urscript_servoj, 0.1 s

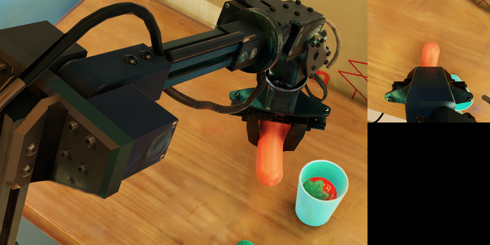R joints -6 25 1 0 64 -32, 370 -40 61, -1 0 -100, 42 -91 -1, 24. Camera 25 -178 595, 46 34 -82, 59 -81 0
servoj([-0.1042, 0.4421, 0.0163, 0.0025, 1.1186, -0.5580])
rq_move(132)

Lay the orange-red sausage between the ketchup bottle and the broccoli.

servoj([-0.0480, 0.3774, 0.1567, 0.0011, 1.0489, -0.5078])
rq_move(254)
